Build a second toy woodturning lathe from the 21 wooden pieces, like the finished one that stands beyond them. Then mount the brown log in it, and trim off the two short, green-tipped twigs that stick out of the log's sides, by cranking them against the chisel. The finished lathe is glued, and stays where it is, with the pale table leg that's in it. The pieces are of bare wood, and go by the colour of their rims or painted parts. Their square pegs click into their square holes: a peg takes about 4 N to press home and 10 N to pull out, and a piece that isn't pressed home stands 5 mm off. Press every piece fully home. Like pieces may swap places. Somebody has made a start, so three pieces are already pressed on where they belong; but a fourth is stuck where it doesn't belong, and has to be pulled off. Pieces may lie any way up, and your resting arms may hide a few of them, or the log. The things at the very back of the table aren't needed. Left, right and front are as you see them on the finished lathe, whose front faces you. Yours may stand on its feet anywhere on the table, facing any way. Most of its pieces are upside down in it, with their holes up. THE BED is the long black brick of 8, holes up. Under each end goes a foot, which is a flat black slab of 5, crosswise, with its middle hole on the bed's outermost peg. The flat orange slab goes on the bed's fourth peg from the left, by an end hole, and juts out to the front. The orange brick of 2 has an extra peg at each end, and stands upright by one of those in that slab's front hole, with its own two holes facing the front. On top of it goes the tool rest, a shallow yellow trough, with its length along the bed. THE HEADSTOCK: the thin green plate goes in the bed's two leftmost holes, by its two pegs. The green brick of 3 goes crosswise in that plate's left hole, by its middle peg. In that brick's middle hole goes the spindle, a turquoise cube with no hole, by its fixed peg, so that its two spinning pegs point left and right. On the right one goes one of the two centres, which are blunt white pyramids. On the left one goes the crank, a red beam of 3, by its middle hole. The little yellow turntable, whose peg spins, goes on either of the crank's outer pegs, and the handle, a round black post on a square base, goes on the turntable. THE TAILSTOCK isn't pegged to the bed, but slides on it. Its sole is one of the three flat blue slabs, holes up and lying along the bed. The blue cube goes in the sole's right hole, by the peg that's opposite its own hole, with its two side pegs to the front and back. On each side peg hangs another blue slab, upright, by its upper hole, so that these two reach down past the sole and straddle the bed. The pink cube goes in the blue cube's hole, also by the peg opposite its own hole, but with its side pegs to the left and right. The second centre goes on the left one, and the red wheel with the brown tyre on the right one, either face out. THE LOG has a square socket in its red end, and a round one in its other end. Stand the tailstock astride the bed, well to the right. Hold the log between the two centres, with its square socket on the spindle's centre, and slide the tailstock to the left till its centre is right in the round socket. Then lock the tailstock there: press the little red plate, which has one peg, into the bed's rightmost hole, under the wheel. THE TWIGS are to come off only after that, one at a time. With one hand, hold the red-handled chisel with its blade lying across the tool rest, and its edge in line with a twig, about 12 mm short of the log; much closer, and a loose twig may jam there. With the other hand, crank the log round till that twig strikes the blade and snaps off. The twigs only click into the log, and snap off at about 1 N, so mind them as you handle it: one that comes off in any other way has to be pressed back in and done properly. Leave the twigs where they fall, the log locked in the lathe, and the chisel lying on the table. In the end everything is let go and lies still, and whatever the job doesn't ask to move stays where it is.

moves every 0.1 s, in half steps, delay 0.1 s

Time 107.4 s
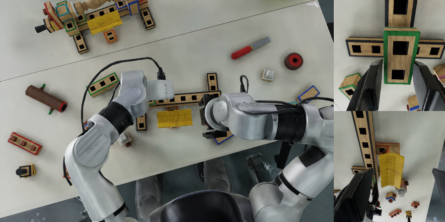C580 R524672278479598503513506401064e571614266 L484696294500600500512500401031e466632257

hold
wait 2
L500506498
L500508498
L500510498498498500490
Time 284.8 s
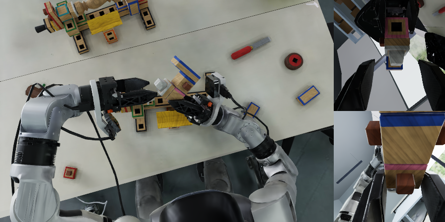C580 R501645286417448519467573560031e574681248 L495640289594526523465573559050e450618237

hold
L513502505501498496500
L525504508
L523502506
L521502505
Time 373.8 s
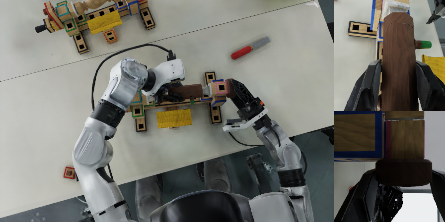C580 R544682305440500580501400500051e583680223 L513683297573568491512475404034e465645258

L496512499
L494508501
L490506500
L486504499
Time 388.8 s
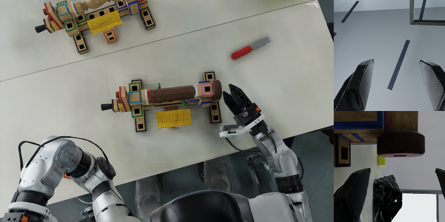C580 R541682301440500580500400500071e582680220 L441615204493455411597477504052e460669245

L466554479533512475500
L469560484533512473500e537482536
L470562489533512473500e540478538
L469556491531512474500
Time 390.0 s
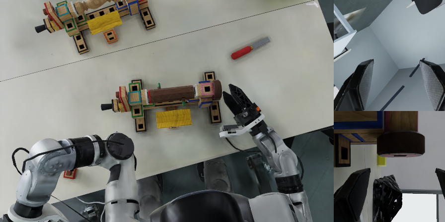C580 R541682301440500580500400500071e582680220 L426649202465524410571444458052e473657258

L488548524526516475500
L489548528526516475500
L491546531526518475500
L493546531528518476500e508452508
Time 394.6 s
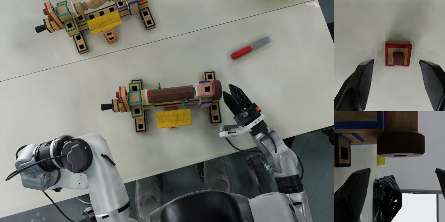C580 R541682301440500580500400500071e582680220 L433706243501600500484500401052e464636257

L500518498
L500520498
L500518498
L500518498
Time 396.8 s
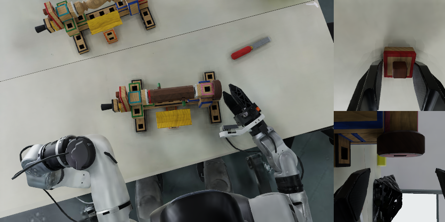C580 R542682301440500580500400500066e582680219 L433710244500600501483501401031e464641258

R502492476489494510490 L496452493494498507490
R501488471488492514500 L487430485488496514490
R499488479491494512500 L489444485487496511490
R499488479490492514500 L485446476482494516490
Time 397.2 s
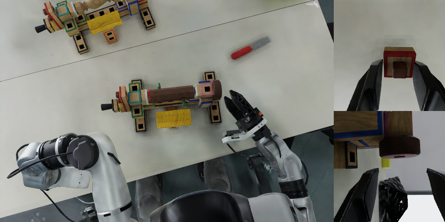C580 R542682296438502578506400507052e584677216 L431702243495600497485497401031e467636259

R499488477486490515500 L480440471475492525490
R501488471481488518500 L477430468470490532490
R499484471481488520500 L475428467469488534490
R498484473480488522500 L476428470471488534490
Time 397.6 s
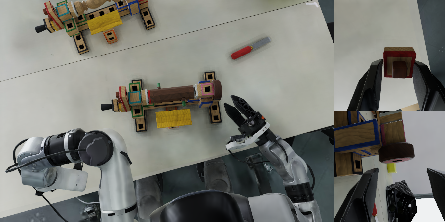C580 R542681293433504575513402516052e586674215 L429693238482597482490479403031e472634260

R498484475480486522500 L480428471471488534490
R498484475478486522500 L484428472473488535490
R502488476478488522500 L486426472472486532490
R501488478478488523500 L490426473472486532490
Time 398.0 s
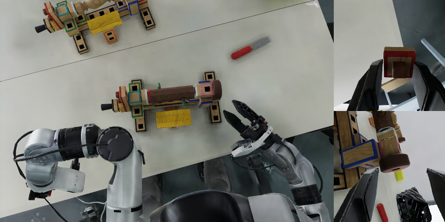C580 R541678287426504567523408531052e590670214 L426680232464585461503459409031e480636262

R501488480478488523500 L492426475471486534490
R501488480476488523500 L497424479471488534490
R501490478476488523500 L501424480471486534490
R501490480476488523500 L506422483472488532490
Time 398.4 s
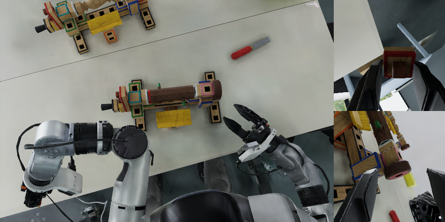C580 R541677284421503562530415543052e592667214 L425670229454569445517446418031e484639262

R500490482476488521500 L508422485472488532490
R500488484476488521500 L512422486472486532490
R500488484476488523500 L515424489469486534490
R502490484476490523500 L518424494469488534490e525506498
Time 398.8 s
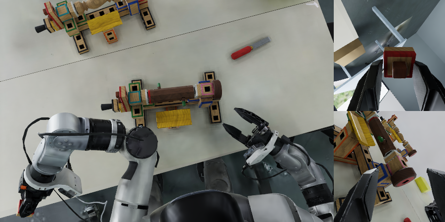C580 R540674280416501554536427558052e594663215 L427656225447545428536435433031e488644262

R502490484476490523500 L519424496472488532490e527500498
R501490486476488521500 L523426499474488533490
R499488487476488521500 L527426498472486532490
R502492492484494515500e505492505 L518450502482492522490e509512498
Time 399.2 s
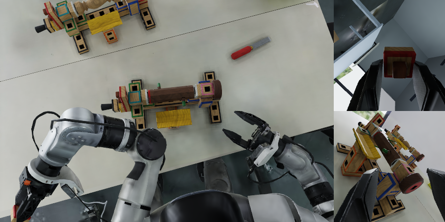C580 R540673277412498547539441571052e596660217 L431644225447520418553432449030e491646262

R501492494484494515500 L519450505482492522490
R501496496489496510500e503496505 L516468504488494516490e500512498
R501494494487494513500 L521456507481494520490
R503496497489496510500e503496505 L516468504488496514490e499514498
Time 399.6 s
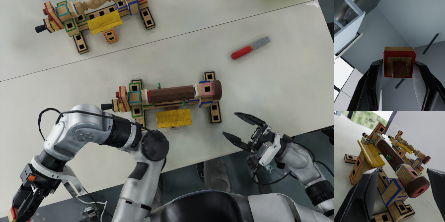C580 R540671276410495544540449576052e597659218 L433637225449506414562433459030e491649261

R501494494487494513500 L523456508483494519490
R500492492482492514500 L533446508477488525490
R501494494485494511500e504492507 L525456506481490520490e499514498
R499492496485492513500 L528458513482492522490
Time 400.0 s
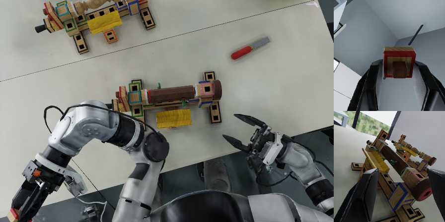C580 R539670275409492541540458581052e597658219 L437631226453491412570436468030e491652260

R499494496491494510500e502498507 L520472509488496514490e497512497
R498494493487494513500 L528464513483494521490
R498492493482492516500 L539454516477490525490
R499494496485494513500e502496509 L532462512483490521490e497510497
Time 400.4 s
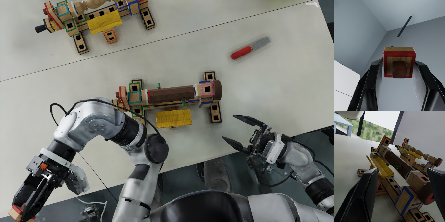C580 R539669273408489537539469587052e598657220 L442624229459474412580443480030e491656259

R499490496487492513500 L534462514483492521490
R497490495484490517500 L540460520479490526490
R497492497487492513500e502498509 L532468514483492521490e493512496
R497492495485492513500 L535464519482492522490
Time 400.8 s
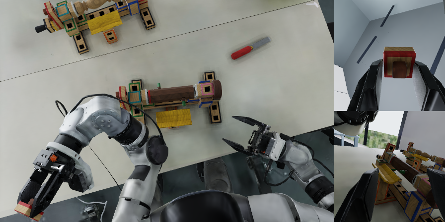C580 R538667273407483534536480591052e598656222 L447619232467459415587452490030e490658259

R497496497490494508500e501498504 L524476510488494514490e496504499
R495492497487492511500 L537470517483490521490
R495490497482490516500 L548468524477488527490
R493488496477488519500 L558462532471486534490
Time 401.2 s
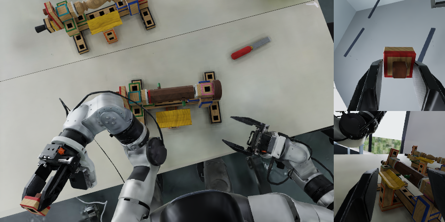C580 R537666272407479530533490594052e598656223 L452614235476447419592461498030e490661258

R493488496477488519500 L560462535471486534490
R490488498477488519500 L561466537473488535490
R494492499485492513500e500500508 L541478524482492524490e495510497
R492492498485490513500 L541480524482492524490
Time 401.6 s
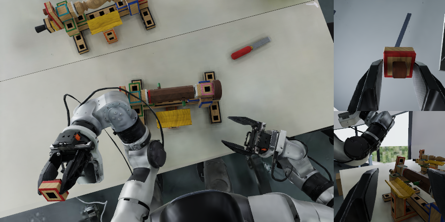C580 R536664271408473528528503596052e598656225 L460610241490432427597477507030e489663257

R490490500482488514500 L548482530478490530490
R487486501479486518500 L559482539473488535490
R485486503477486519500 L560486541473488535490
R483486502477486519500 L562488542473490535490
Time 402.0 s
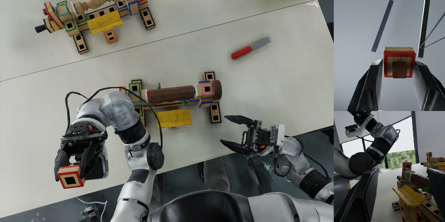C580 R533661272409466524519518597052e598657228 L469607248508421439599498515030e488666255

R480484506477486519500 L562492544473490537490
R480482507477486519500 L562496544473490537490
R476480515477486519500 L559502545473490537490
R471480518475486519500 L557508545473492537490
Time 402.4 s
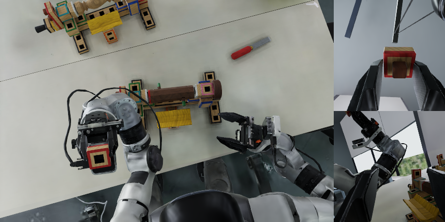C580 R530657273412458522508532595052e597660231 L480607256528415455596523517030e487669253

R458476523480490516500 L556512542473492537490
R444472526485492511500 L556516542473492537490
R461482515491496504500 L554520542473492537490e474518488
R482496506494498499500 L554522542473494537490e470516487
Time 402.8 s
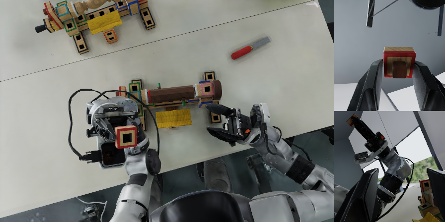C580 R523653277414453521501540592052e595664236 L488610263545416469589543515030e486672251

R496502501 L552526539473496537490
L549530536473498535490
L543534533474496533490
L542538531476496533490
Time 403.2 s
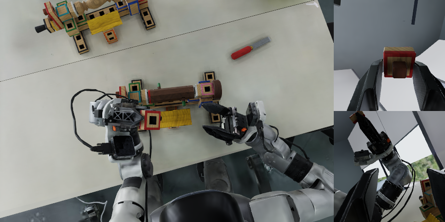C580 R521653278414454522501542591052e595664237 L498616271565426487575566504030e481675248

L541540528475498535490
L537542525475498535490e468510486
L534546522475500535490e467510484
L532546520476500533490
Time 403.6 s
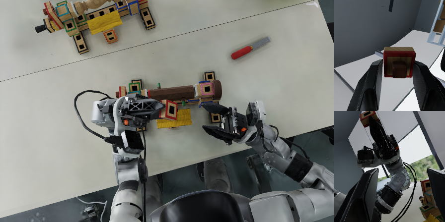C580 R521653278414454522501542591052e594664237 L505624276579439498561579492030e479677246

L529546517477502529490
L527548517476500531490
L521546513477500529490
L515540508479500526490e470502487
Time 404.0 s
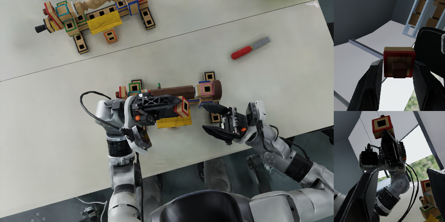C580 R521653278414454522501542591052e594664237 L512635279590457505543587476030e475679243

L509532504485500521490e470498489
L505522503490500514490
L504514501494500509490
L498510501494500507490
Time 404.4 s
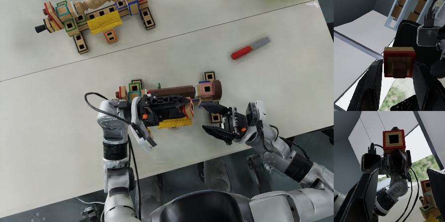C580 R521653278414454522501542591052e594664237 L515643280596472507529588463030e471679241

L496506501497498505490
L494502501497498503490
L494502501499498504490e482494498
L495504503499498506490e480494497
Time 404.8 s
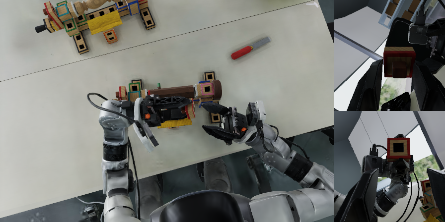C580 R521653278414454522501542591052e594664237 L516646280597476507524588459030e470680240

L493498502
L492488500
L487482501505496495490
L487482501505496495490
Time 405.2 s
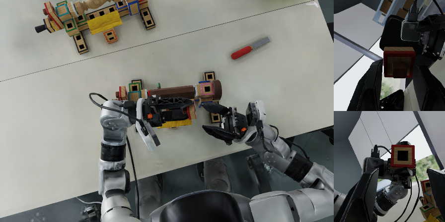C580 R521653278414454522501542591052e594664237 L517649281598481507520587456030e468679240

L487482501505496495490
L487480501505496495490
L489484502503496495490
L494490501
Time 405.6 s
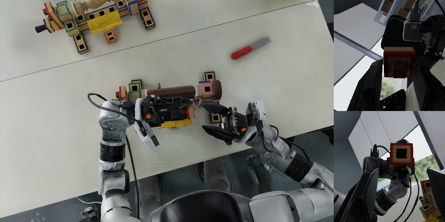C580 R521653278414454522501542591052e594664237 L516648281598479508522588457030e468679240

L496494501
hold
hold
hold
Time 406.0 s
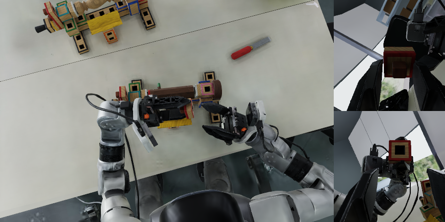C580 R521653278414454522501542591052e594665238 L515646281597478508523588458030e468679240

hold
R487494503500500502500
R476488505497502503500
R479492503
R482496500
R481496502
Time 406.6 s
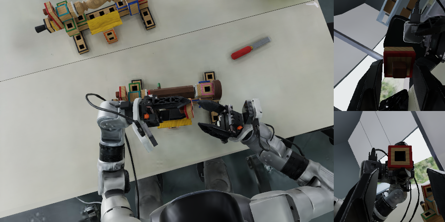C580 R518650279415453524502542591052e593666239 L515646281597478508523588458030e468679240

R484496498
R486498499
R485498501
R484496500
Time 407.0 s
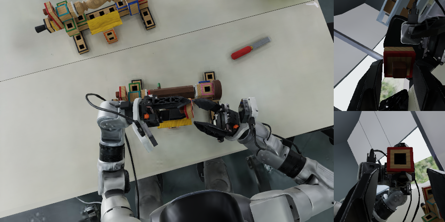C580 R516649280415453524502543590052e592667240 L515646281597478508523588458030e468679240

R484496500
R485496501
R488496499
R490498500
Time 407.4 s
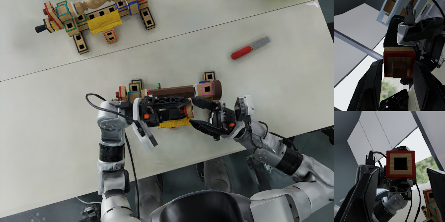C580 R514648280415453524502543590052e591668242 L515646281597478508523588458030e468679240

R492500498500498500460
R495502497500498500460
R497502497500498500464
R498502500500500500471
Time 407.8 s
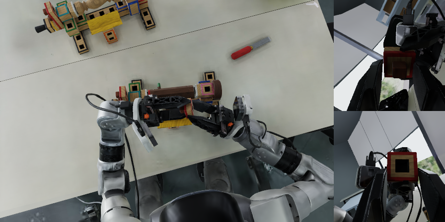C580 R513648280415453523501542591031e590668243 L515647281597478509523588458030e468679240

R498504500500500500471
R498504500500500500471
R499502498
hold
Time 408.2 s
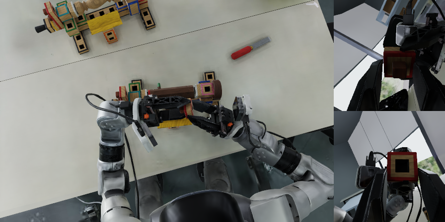C580 R513648280415452523501542591031e590669243 L515647281597478508523588458031e468679240

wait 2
L502500500500500500520
L502500500500500500520
L502500500500500500516
hold
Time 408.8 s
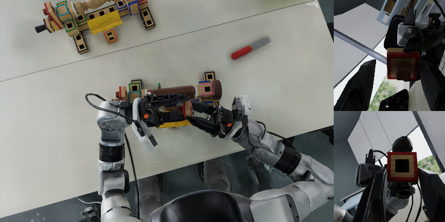C580 R512648280415453523501543590031e590669243 L515646281597478509524588458048e468679240

hold
hold
hold
R507486506503498495490 L490504498
R514476510505496489490 L480506497
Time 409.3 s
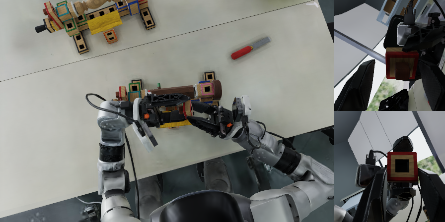C580 R513648280414454523502542591031e591666243 L515647281597479509523588458049e467679239

R527474517507492479490 L462508495
R536478521509490471490 L448508496
R543488527512490466490 L460504497e469490491
R548496530512492466490 L478500499e475488494
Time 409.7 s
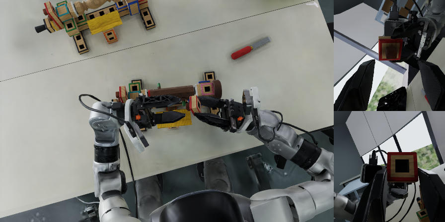C580 R517645282407467515502536593031e595655245 L510648280597479508522588458049e465678239

R550504533512492466490 L495500497
R552510533513492464490 L499496498
R553516535513492464490 L496496499
R557520538515492464490e496486509 L496496499
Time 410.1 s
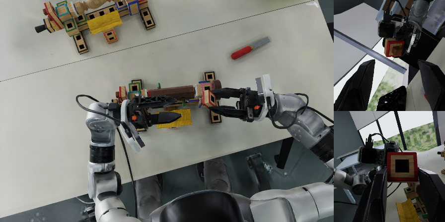C580 R525648285401488506502529596031e597643245 L509649280597479508523588458049e463677238

R555530538515492463490e495500513 L496498499
R557538538514494458490 Le488492499
R555544536514494458490 Le487492501
R554550533512494458490
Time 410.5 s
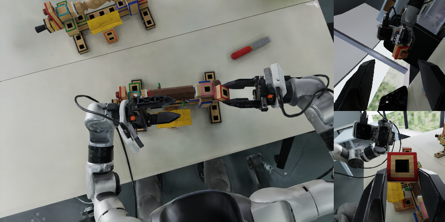C580 R534653290401513497499517598031e596642248 L508649280597479509523588458049e462677238

R552556533512494458490
R552560531512494458490
R550566531512494458490
R550568533512494458490
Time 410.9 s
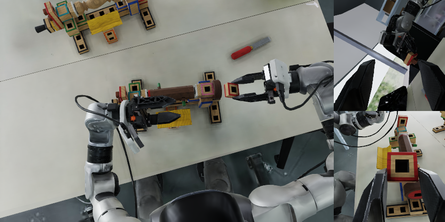C580 R542664294408538491495510599031e594644253 L508648280597478509523588458049e461677238

R546572532514494458490
R542576531514494460490
R531554524511496472490
R522554522510498476490
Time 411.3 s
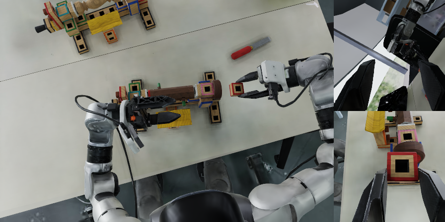C580 R547675298418556489490505599031e591647256 L508648280597478508523588458049e461677238

R516556520509498478490e490502514
R513558522509498480490e488500516
R512544517508500483490
R502534511505502489490
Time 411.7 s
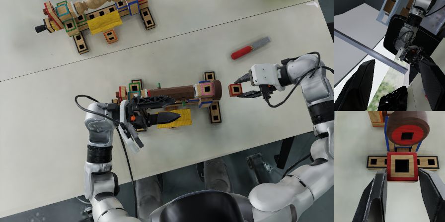C580 R549686300427567489486502599031e589649259 L508648280597478508523588458049e461677238

R492522508503502495490
R487516509503502497490
R489512510
R491510510505504497490
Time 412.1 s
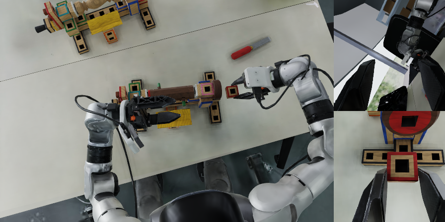C580 R547691300429570489486502599031e588650260 L508648280597478509523588458049e461677238

R491506510504504499490
R492506508
R494508509
R496506509502504499490
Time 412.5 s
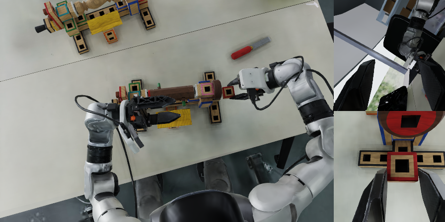C580 R545693300430570490486501599031e588650260 L508648280597478509523588458049e461676238

R500502508e499490504
R502498509 Le493494502
R500492508 Le493494502
R500490510
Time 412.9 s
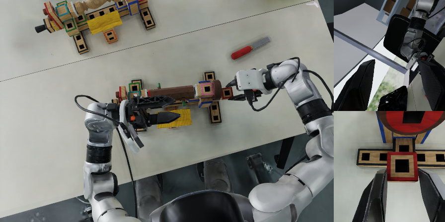C580 R545695300431572489486501599031e588650261 L508648280597478509523588458049e460676238

R502488511
R501488513
R502490509
R501494506
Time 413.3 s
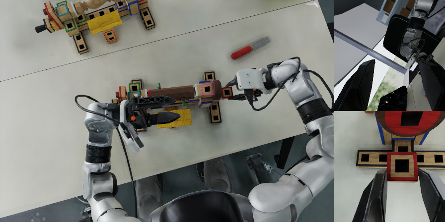C580 R544694301430571490486500599031e588650261 L508648280597478508523588458049e460676238

R501496504
R501498504
hold
hold
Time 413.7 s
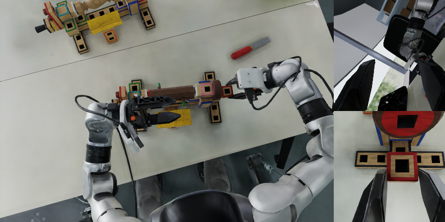C580 R545693301430571491487500599031e588650261 L508648280597478508523588458049e460676238

hold
R490500498499500496490
R480500497499500494490
R476504496500500492490
R481508493500500490490
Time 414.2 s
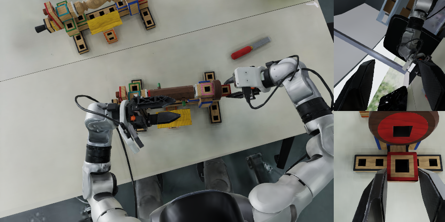C580 R542692302431572492488500599031e587649261 L508648280597478508523588458049e460676238

R487508495498500491490
R487508495500498492490
R488508497500500492490
R491508496500498492490
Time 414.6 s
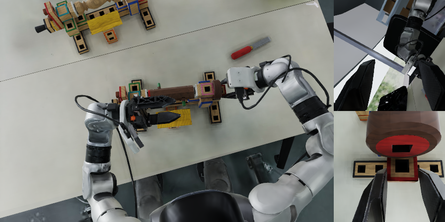C580 R539693301433574492489500599031e587648262 L508648280597478509523588458049e460676238

R493506496499498494490
R493506496499500494490
R495506497
R499506498
